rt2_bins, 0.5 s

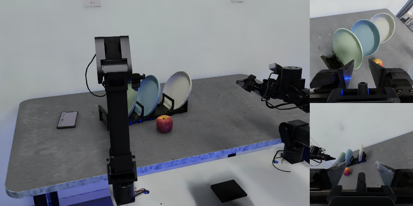R 227 -240 207, 93 35 -13, 26 -86 -44, 90. L 407 168 175, 47 -49 -73, -52 -83 22, 44. Camera -668 433 598, 87 -30 -40, -32 -95 0

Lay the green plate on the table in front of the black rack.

0 128 128 128 128 128 128 0 140 114 110 127 130 125 177
